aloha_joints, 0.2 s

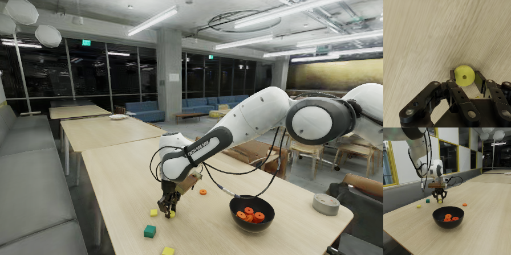R joints 8 57 7 -72 -7 130 0, 733 166 15, 0 1 -100, -26 97 1, 35. Camera 200 578 550, 69 -69 -24, -71 -71 1
[0.134, 1.001, 0.120, -1.251, -0.118, 2.270, 0.006, 0.42]

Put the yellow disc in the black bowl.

[0.139, 0.977, 0.115, -1.270, -0.123, 2.260, 0.014, 0.00]
